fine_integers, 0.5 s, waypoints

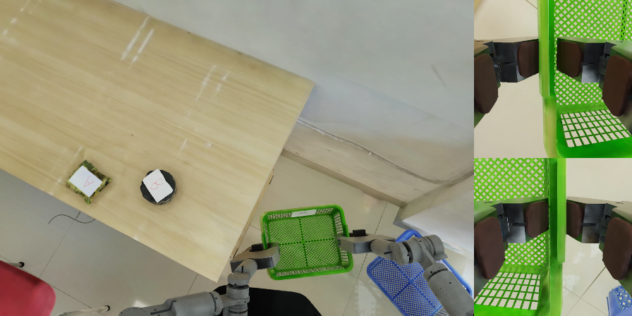R 489 -316 84, 20 16 -97, 16 -98 -12, 16. L 421 -11 81, 31 -19 -93, 18 -95 25, 13. Camera 273 26 1712, 30 7 -95, 10 -99 -4
48905,-31566,8438,-29734,-2222,-3239,1553,42087,-1079,8072,28627,3212,4344,1260

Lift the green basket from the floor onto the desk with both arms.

49279,-33022,11050,-30006,-2428,-3218,1513,41822,-2335,10738,28510,3454,4346,1550
